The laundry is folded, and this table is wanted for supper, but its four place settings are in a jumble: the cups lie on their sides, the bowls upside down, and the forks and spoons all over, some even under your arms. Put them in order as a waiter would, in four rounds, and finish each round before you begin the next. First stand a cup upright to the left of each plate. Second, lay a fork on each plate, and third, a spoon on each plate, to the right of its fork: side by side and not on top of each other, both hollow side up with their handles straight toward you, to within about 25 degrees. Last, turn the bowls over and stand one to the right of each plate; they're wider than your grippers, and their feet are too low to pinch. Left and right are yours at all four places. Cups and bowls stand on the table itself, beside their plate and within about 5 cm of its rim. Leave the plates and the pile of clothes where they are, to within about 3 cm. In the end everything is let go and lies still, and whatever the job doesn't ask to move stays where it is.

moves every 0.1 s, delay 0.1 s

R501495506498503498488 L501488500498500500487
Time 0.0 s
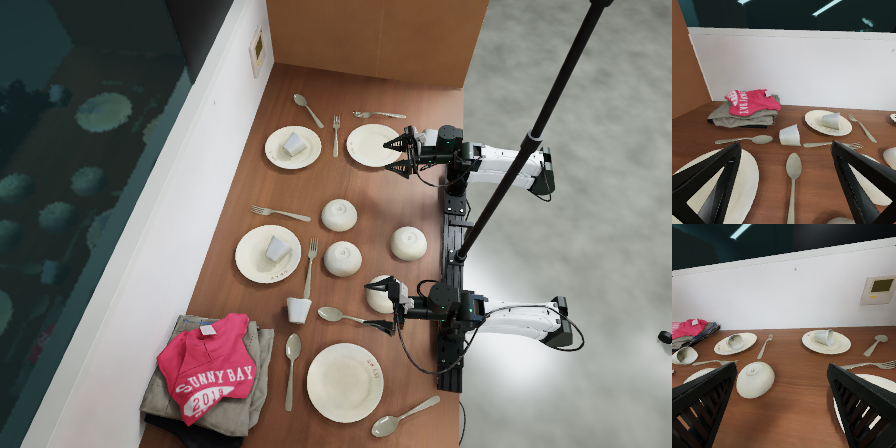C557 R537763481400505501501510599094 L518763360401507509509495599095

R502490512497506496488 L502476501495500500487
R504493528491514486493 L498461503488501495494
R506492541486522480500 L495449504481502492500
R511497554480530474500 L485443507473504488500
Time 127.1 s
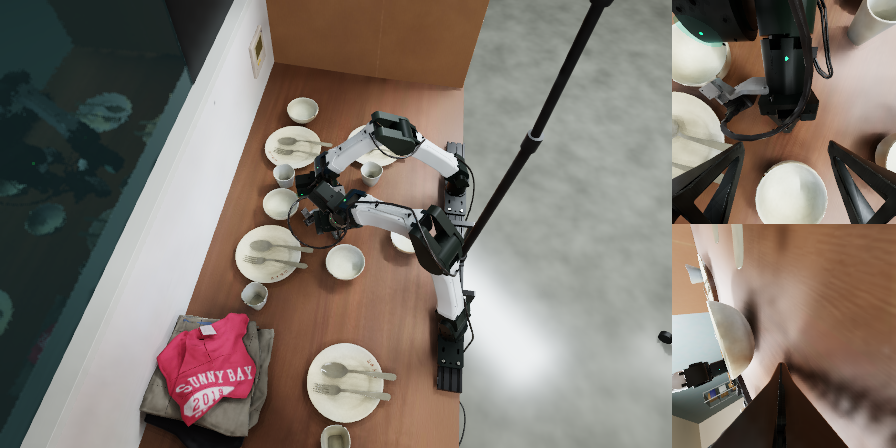C557 R501809433515562423487579560000 L500784435491590544598500520089

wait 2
R500500500 L500490497502500502500
L500480494503500503500
R495492502500500502500 L502475484502500503500
R490484504499500504500 L504469476502500503500
R487471511500500506500 L493473466497499499500
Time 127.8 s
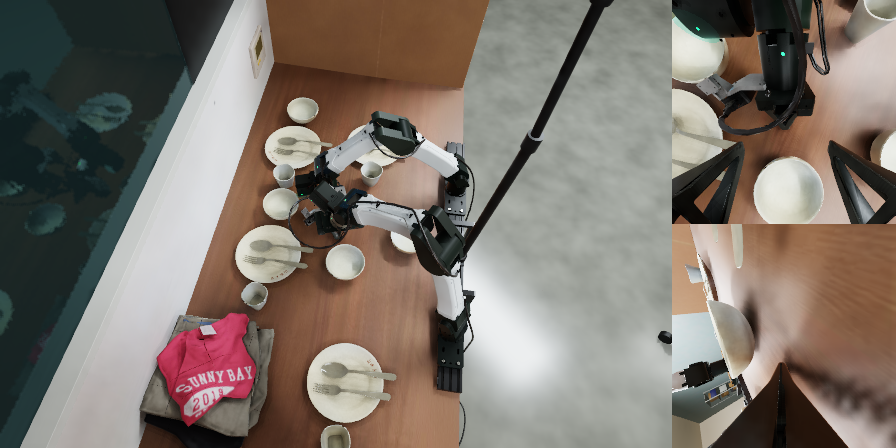C557 R501808434516562423487579560000 L501782432492590543598499520089

R488460517500500507500 L485483460492497494500
R505455516504497507500 L475496456485496488460
R519451512508493508500 L471511452479495482460
R541447502516487511540 L476527452478496481473
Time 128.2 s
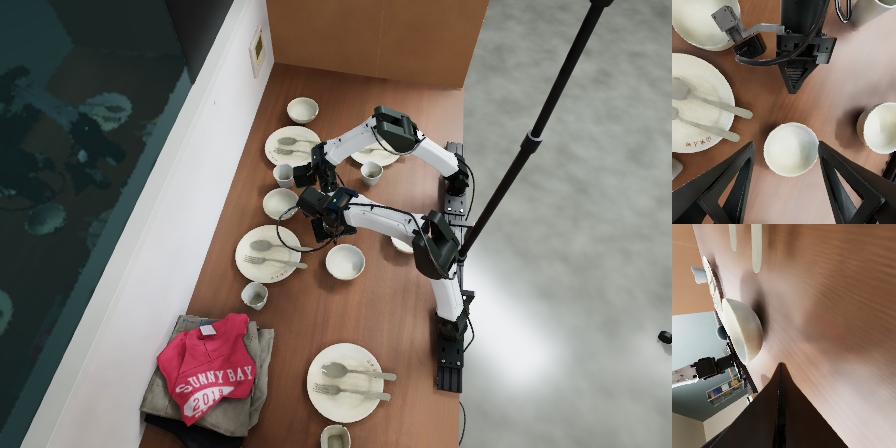C557 R502801438517563424488578562000 L498776419503595531596489526059

R559450496522483513540 L481533455480497483491
R578459495528479515523 L490531468487499489500
R586468499530478516500 L494528479492500494500
R582485513531481517500 L498518489496501498500
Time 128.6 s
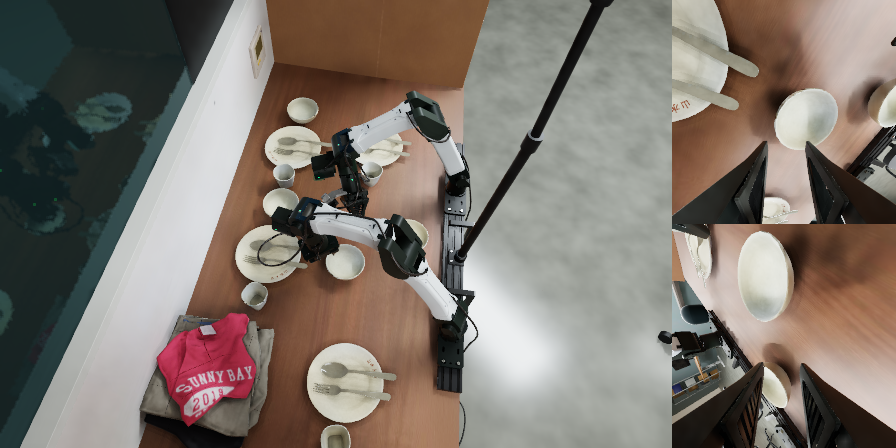C557 R521785437521579443467561572039 L493786406522597511590475535041

R573500523530484517500 L500511493
R553515525525489513500 L501508494
R535523523520493510500 L502508495
R517523516513497506500 L502508495
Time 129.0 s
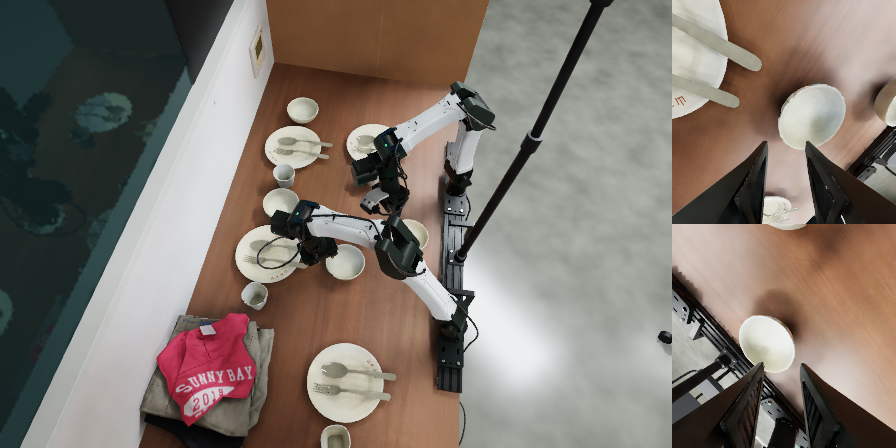C557 R545785441518594470445535576039 L493788405523597509590476536041

R509518511508500503500 L502508495
R503508505504501503500 L502507495
R503503503503501502500 L501505496
R503501501 L501503498
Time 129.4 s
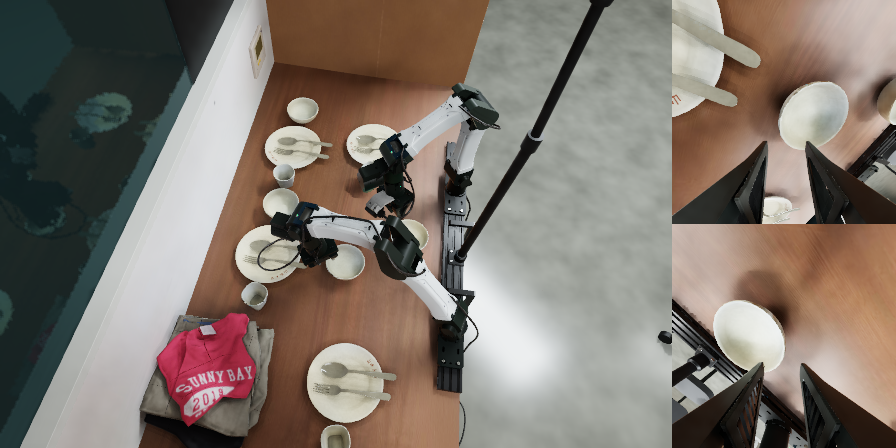C557 R548790444516596478442528577039 L493789404523597508590475535041

R503501501
R503501500
R503501500
R502500500
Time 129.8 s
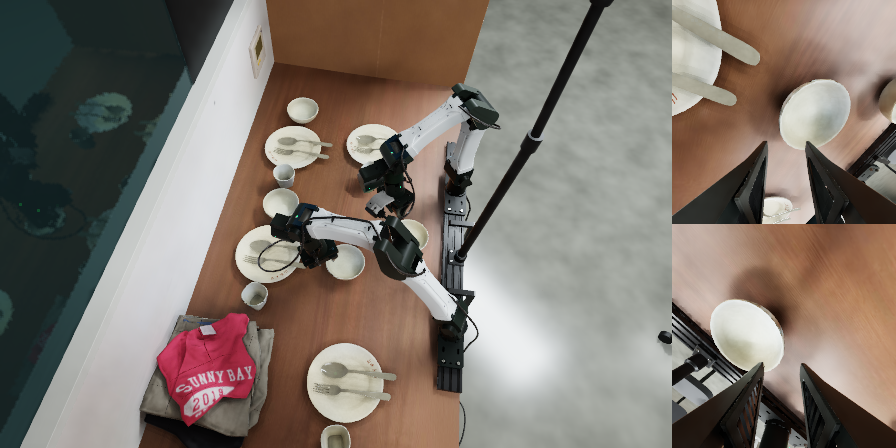C557 R548790444516596479443527577039 L493790403524597508590475535041

R501498500
R500498500
hold
hold
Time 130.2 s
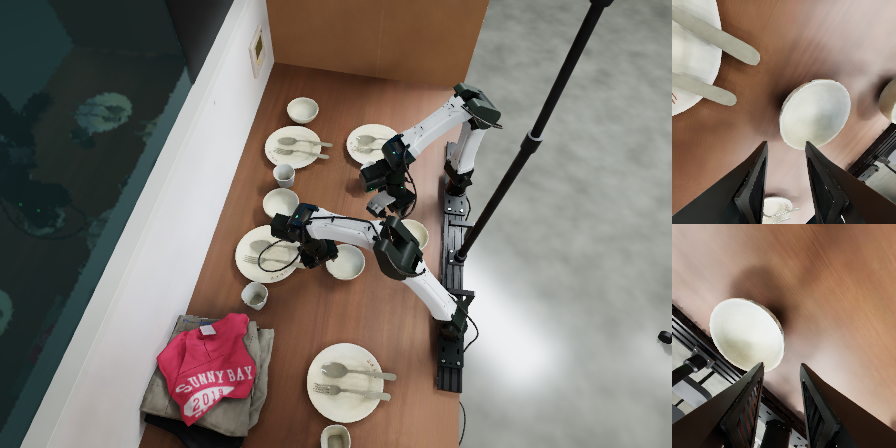C557 R548790444515597479443526578039 L493790403524597508590475535041

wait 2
R500505499 L500504501
R500509498 L500508501
R502520496 L503519501
R504529495 L505529501
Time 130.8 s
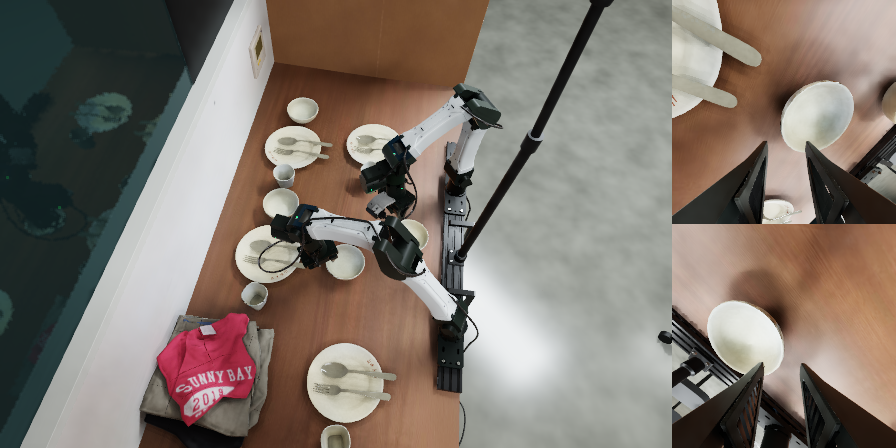C557 R548792444513597478442525578039 L493792404523597509591476535041

R507533496 L508530501
R509533498501501496500 L508526501
R507523499501501496500 L506517501
R506514500501501496500 L504510501
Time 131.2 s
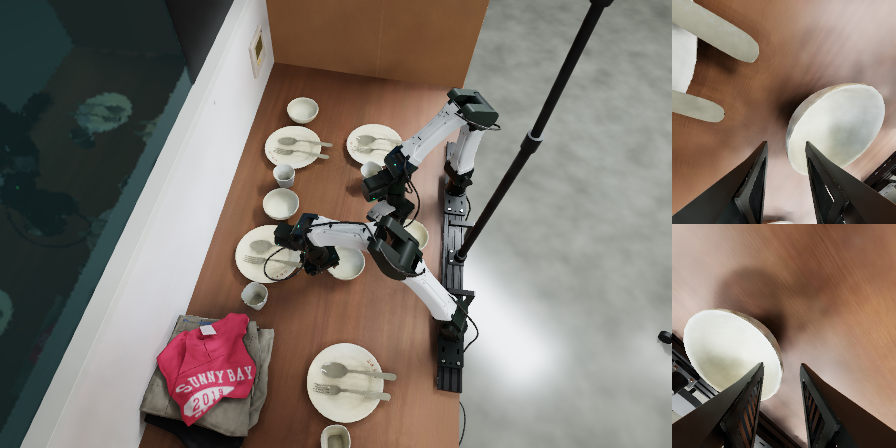C557 R549801442511597478441524577039 L494801403523597509590475535041

R504509500501500497500 L502503502
R503507500501500497500 L501501502
R504506501501500496500 L501501502
R503506501501500497500 L501501502
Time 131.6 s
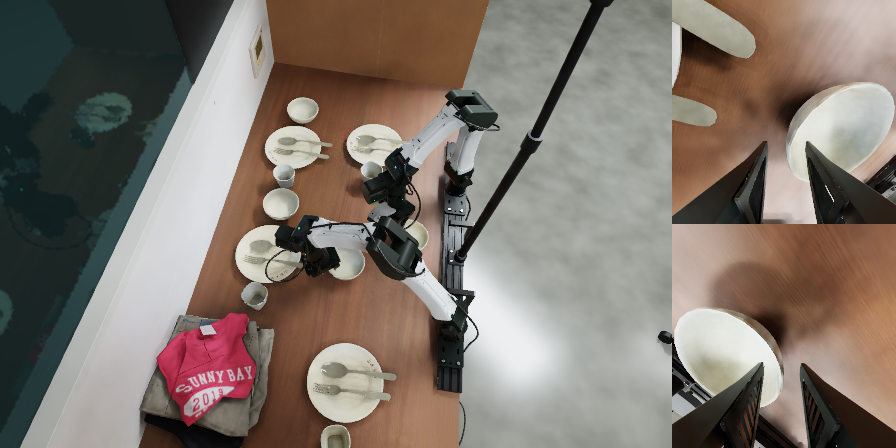C557 R549802442511597478441524577039 L495803403523597508590475535041

R503506501501500497500 L501501502
R502504501 L501501502
R501502500
L501500502
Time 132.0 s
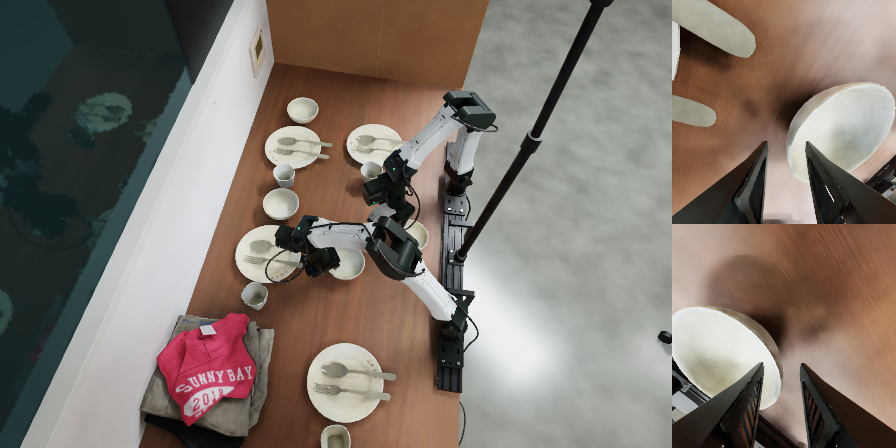C557 R550803442513597479442525578039 L495803403524597508590475535041

hold
hold
hold
hold
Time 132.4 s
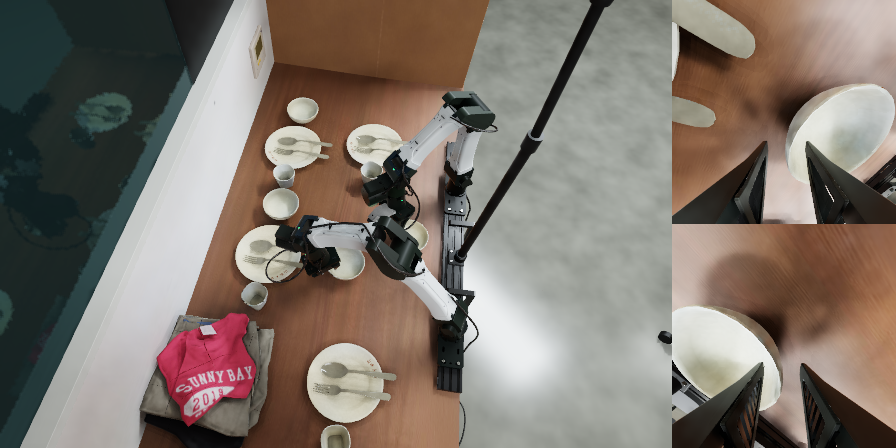C557 R550804442514597479442525578039 L495803403524597508590475536041

hold
hold
R499499499499500500461 L500500500501500500460
R499499499499500500461 L500499500501500500460
R499499499499500500485 L501499500500500500485
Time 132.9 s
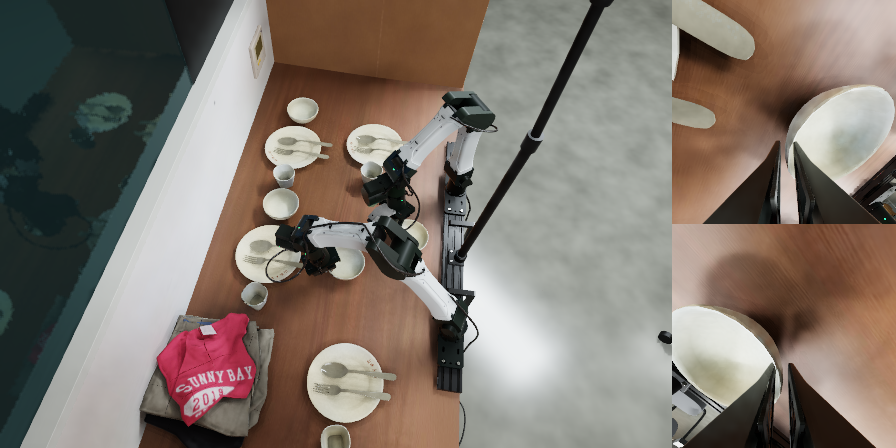C557 R550804442514597479442525578011 L495803403524597508590475536011

R499500499500501500494 L500499499500500500495
R499499499500501500494 L500499499500500500495
R499499500500500500494 L500499499500500500495
R494491496498500503494 L497492502501500502495
R488483493496500505494 L493484504503500503495
R487470493496500506494 L491468505504500506495
R488459493495500507494 L488451506505500508495
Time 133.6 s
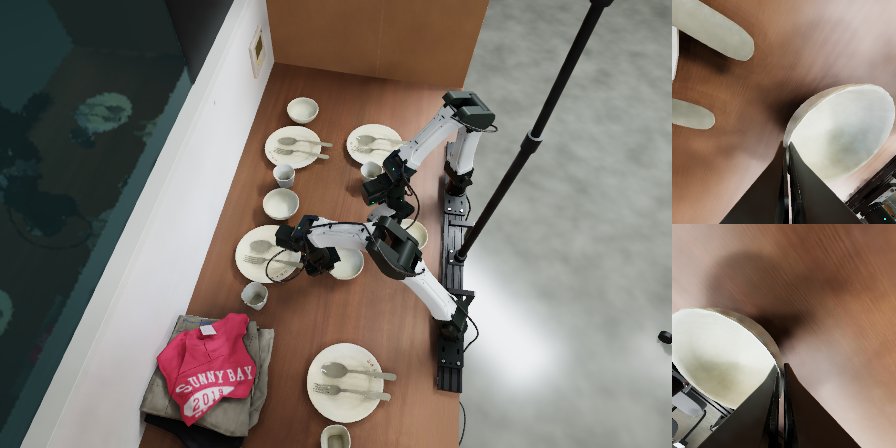C557 R549802442513597479442525578007 L495803404524597509590475536006

R490449496496502507494 L489442496504506509495
R489443499496504507494 L489437486504512511495
R480448510497515506494 L495449463503527511495
R470455520498526506494 L499464443501539510495
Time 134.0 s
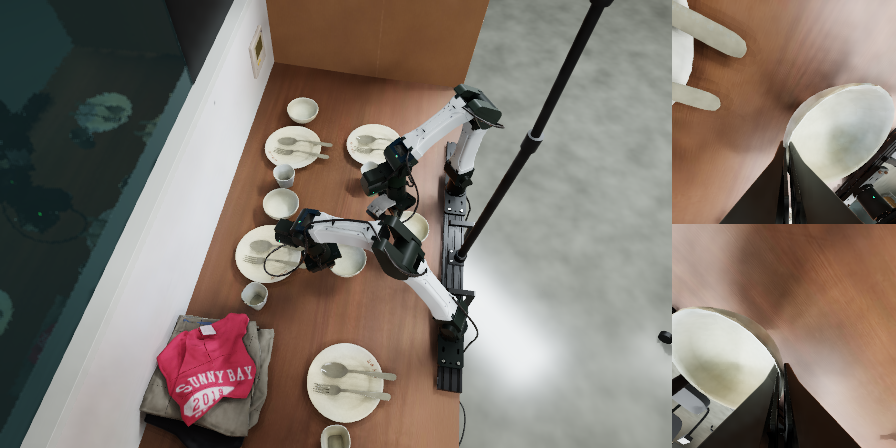C557 R547789441511597478443525578007 L496794402524597507592475529006

R458471539501543503494 L505480427498548507495
R452484553503553500494 L511491423496555504495
R452490567503561499494 L510503438497550502495
R456493575503565498494 L505511453499543502495
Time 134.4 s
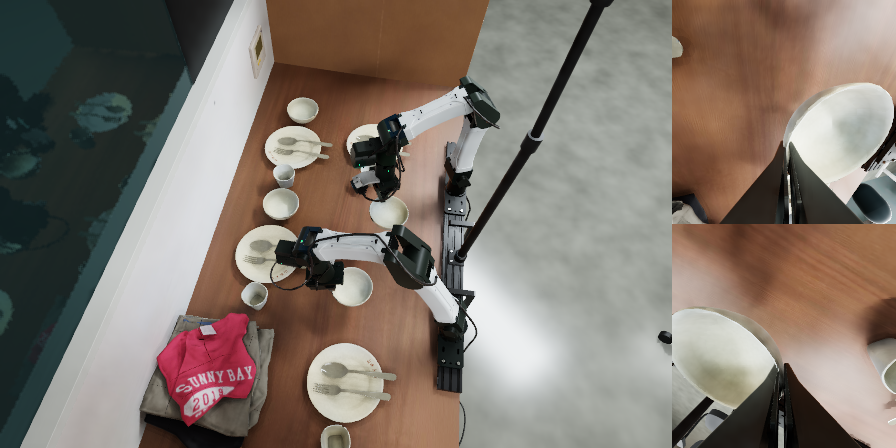C557 R534781454499597476482524595007 L499792381524597497597476490006

R464490581503566499494 L502518472499529501495
R467487585503566501494 L503521483499518499495
R475490590502567502494 L500512491499510500495
R482493594502567503494 L500508492499506500495
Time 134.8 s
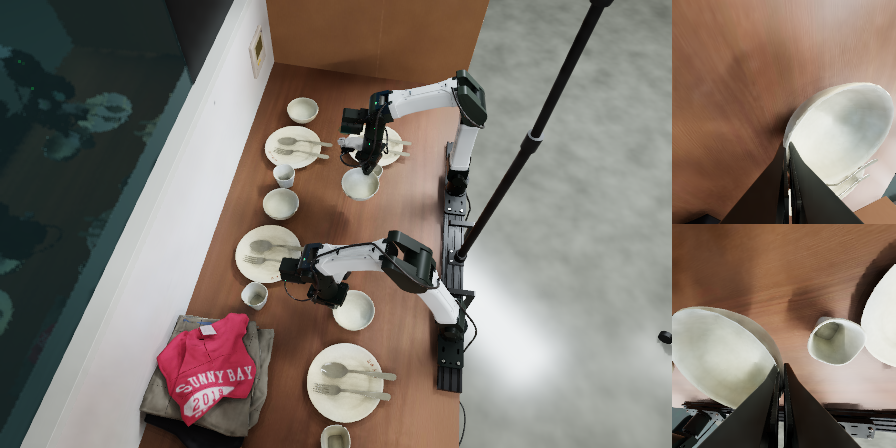C557 R523780481488598483549521585007 L500800373522597490590476464006

R494498596502566502494 L500504493499503500495
R501501597502565503494 L500503493
R511503597502565503494 L500501493
R519504596502564504494 L500500493499501499495
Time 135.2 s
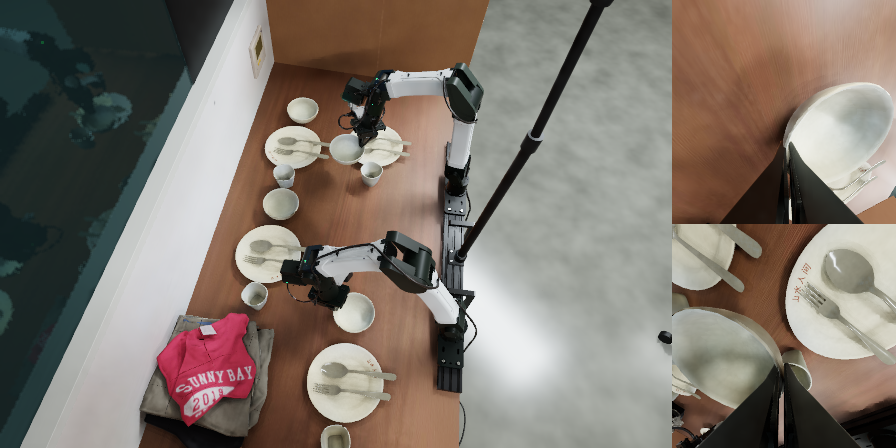C557 R522782511479598495592521534007 L501802373522597490589476462006

R529503594502563504494 L499499494
R536503592502562505494 L499499494
R544504586503560505494 L498498494
R549506582503558505494 L498497494
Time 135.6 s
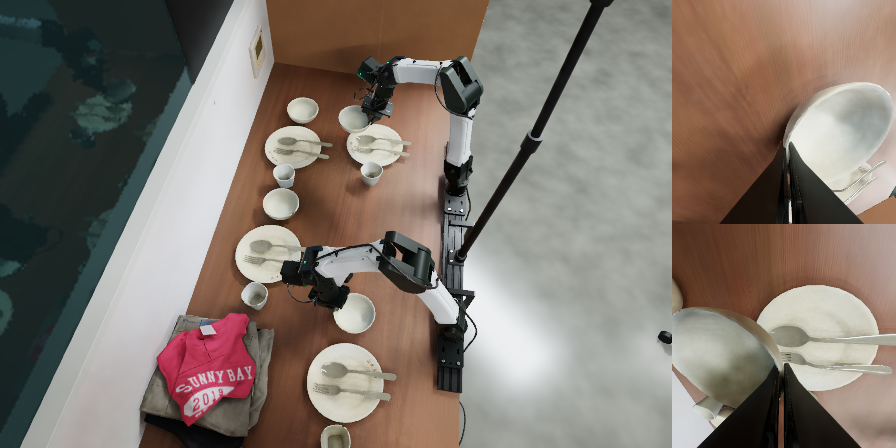C557 R532786541478597509592524470007 L501803373523597490589475461006

R548516563502549503494 L498497495
R545526547501541501494 L498497497
R531531526500527500494 L498498499
R522535511499516498494 L497498500
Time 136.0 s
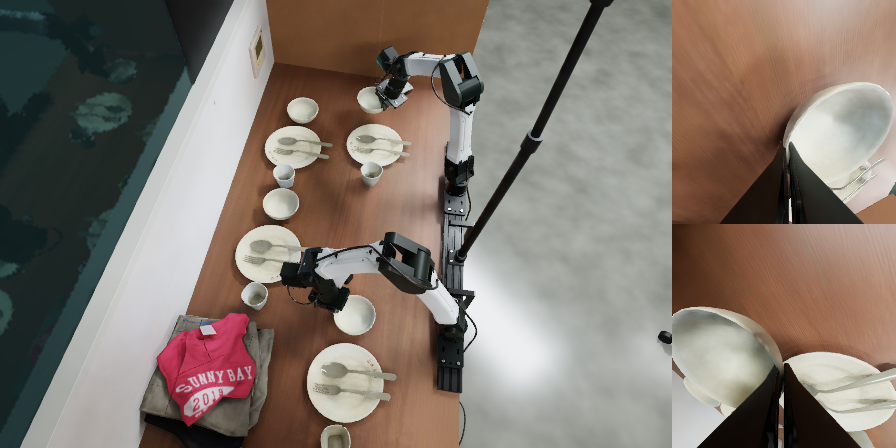C557 R545792561481596521565528430007 L501803371524597489588474461006

R514530503499509497494 L497498500
R512523500499505496494 L497498500
R511512501501504497494 L498499500
R510505503502503497494
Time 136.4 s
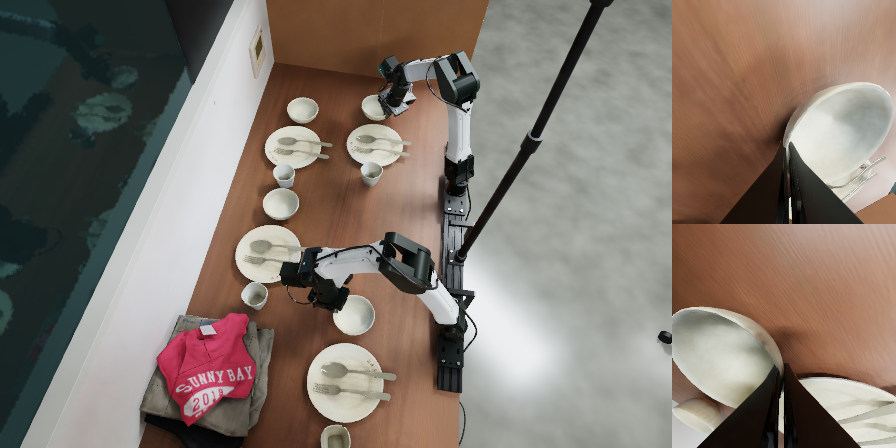C557 R547802561483597519559525424007 L501802371523597489588474461006

R509501504503503497494
R509500505503503498494
R509500505503502498494
R509500504503502497494
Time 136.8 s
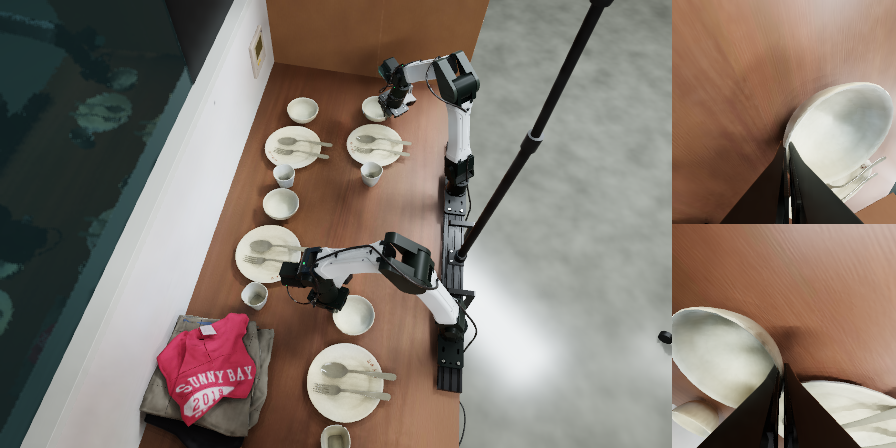C557 R548803561484597519559525423007 L500802371523597489588475461006

R507499504502502498494
R505498504
R504497503
R502498501
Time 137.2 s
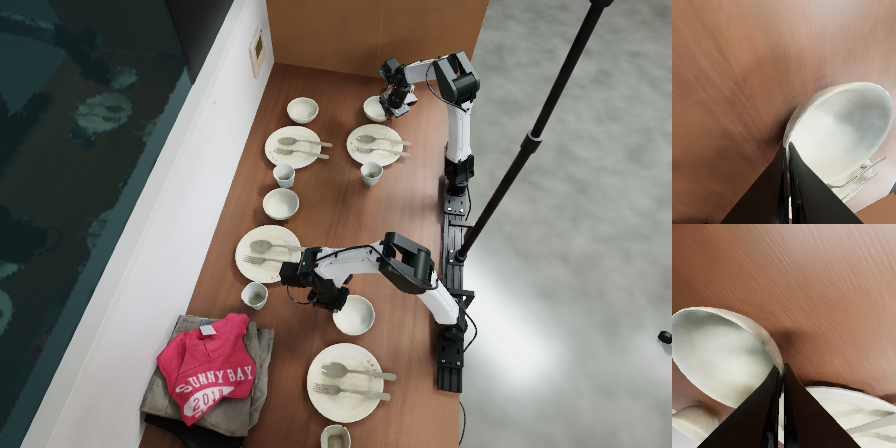C557 R549803562485597520558525423007 L500802371523597489588475461006

R501498500
R500498500
R500498500
R500498500
R500498500
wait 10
R499499500500500500522 L500500500500500500523
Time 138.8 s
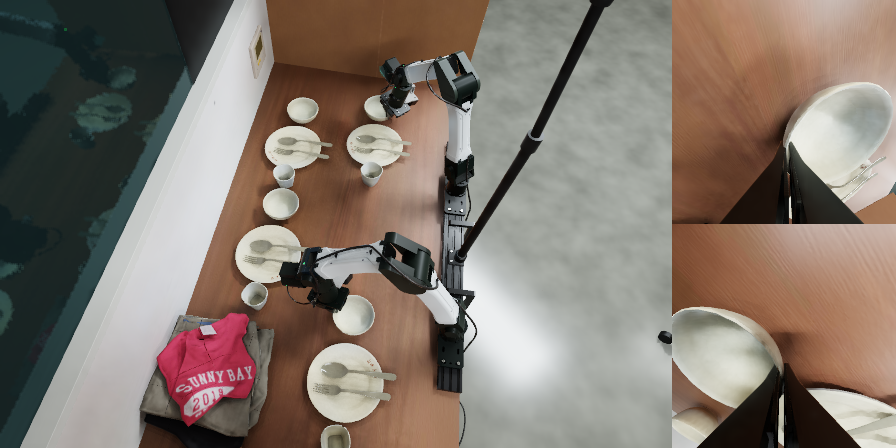C557 R550803562486597521558525422007 L500802371523597489588475461006

R499499500500500500522 L500499500500500500523
R499495501501500501515 L498498501500500501516
R498494502 L496496501
R497480504503500502500 L492485502501500503500
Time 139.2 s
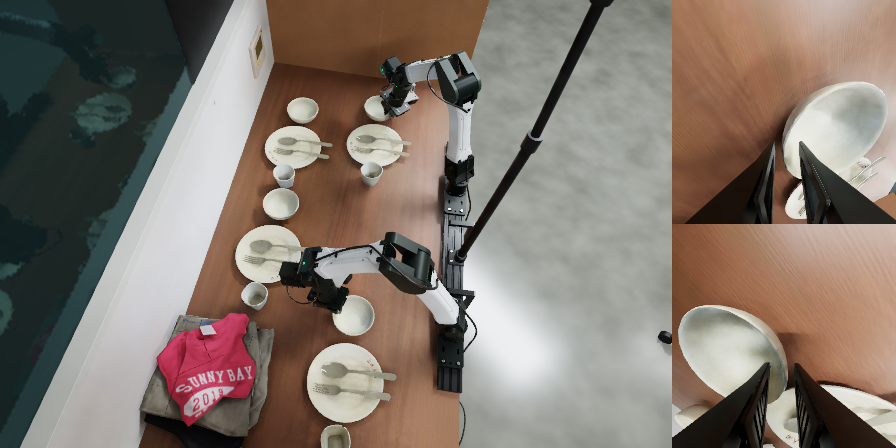C557 R550802562485596522558527423027 L500802371523597489589475461028

R496466506505500503500 L489476503501500505500
R498457503504500502500 L490466504501500504500
R501456499502499501500 L493457504
R504465495499499499500 L494457504500500502500
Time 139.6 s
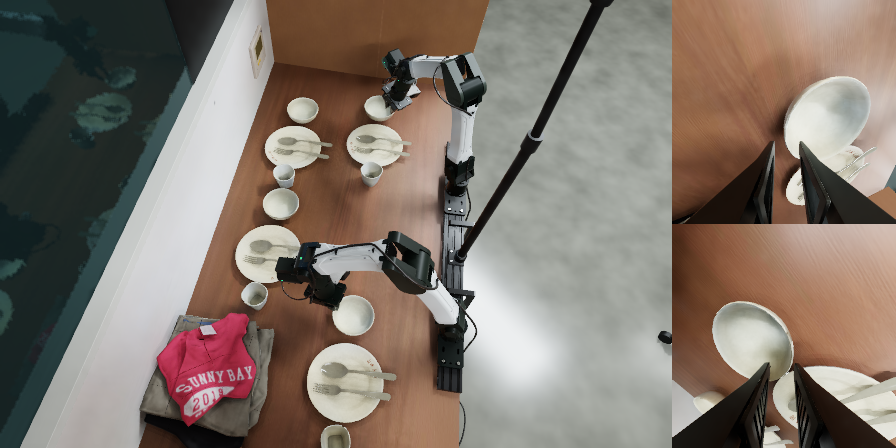C557 R550792562484595525557530423027 L498795372523597489588475461028

R505472493498500498500 L495460504500500502500
R503483496498500499500 L496471504500500502500
R502490499499500499500 L498482503
R500496501 L500491502
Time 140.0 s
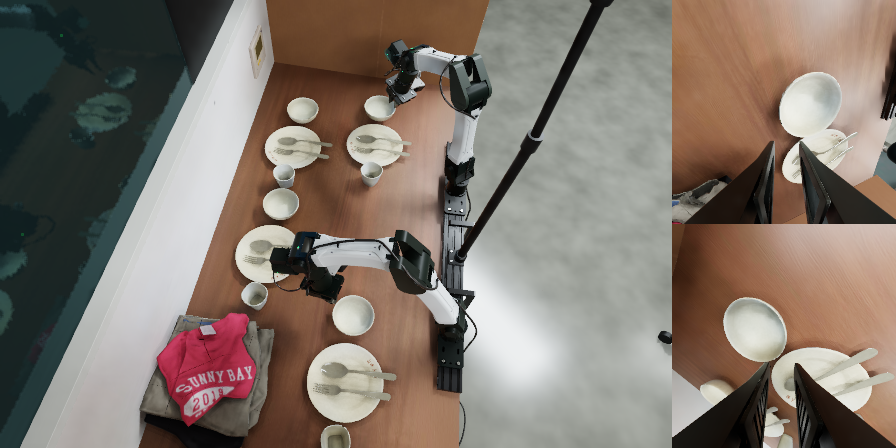C557 R552783558485596522557527423027 L497783372523597489588474461028

R500498502 L500495502
R499498504 L500496502
R499498504 L500497502
R499498504 L500497502
R499498503 L500497502
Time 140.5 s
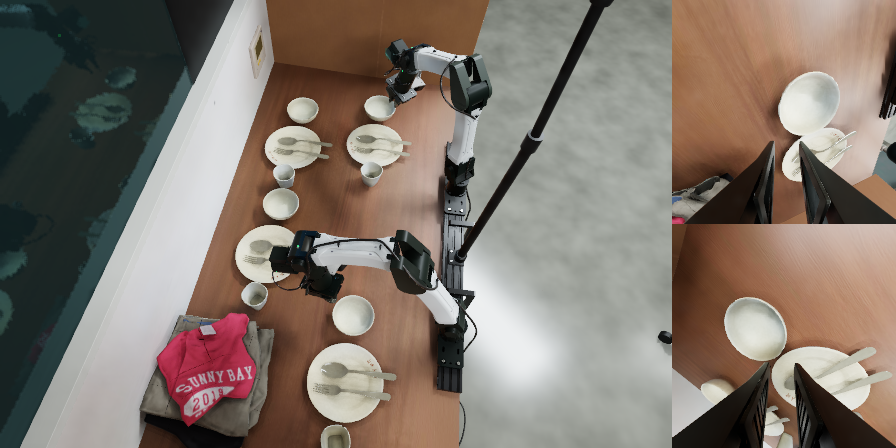C557 R552782558485596522557526423027 L497782372523597489588474461028

R500500502 L500497502
R500502502 L500497502
R500503501 L500497502
R500504501 L500497502
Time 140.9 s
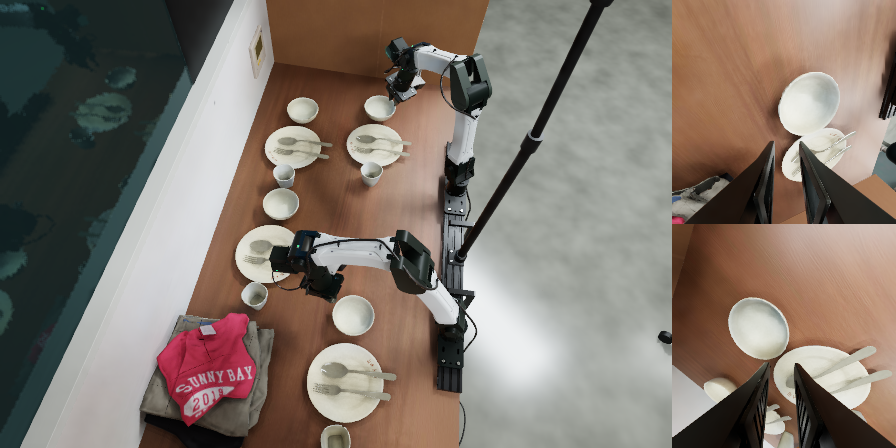C557 R552781559485596523557527423027 L497782372523597489589474461028

R501505500 L500497501
R501505499 L500497500
R501504499 L500497500
R500503499 L500497500
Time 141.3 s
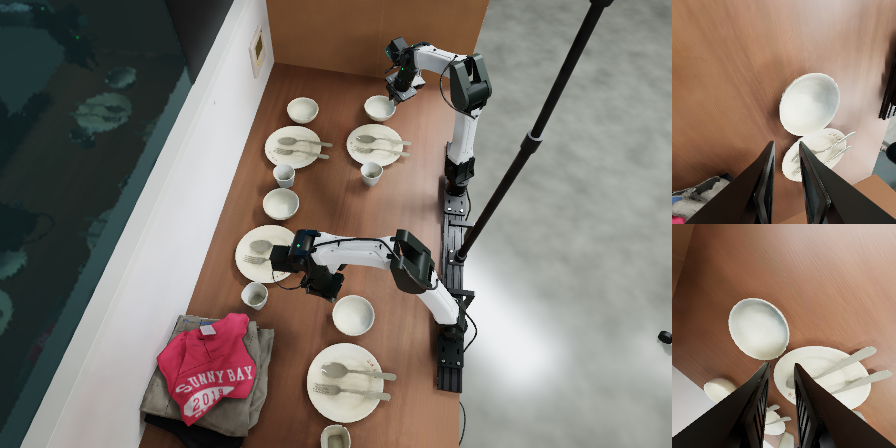C557 R552781559486596523557527423027 L497782372523597489589474461028

R500502500
hold
hold
hold
